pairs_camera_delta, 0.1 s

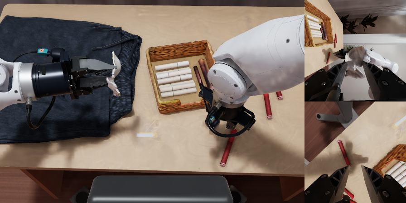R 176 54 842, 5 46 89, -76 -56 33, 27. L -82 -53 690, 99 -8 13, 7 -50 -87, 38. Camera 851, -1 -48 -88

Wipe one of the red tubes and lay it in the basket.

R: position x=+14 y=+16 z=-5 rotation rx=-0.8 ry=-3.0 rz=-3.7 grip=+1 | L: position x=+0 y=+0 z=+0 rotation rx=+0.0 ry=-0.1 rz=+0.0 grip=-38
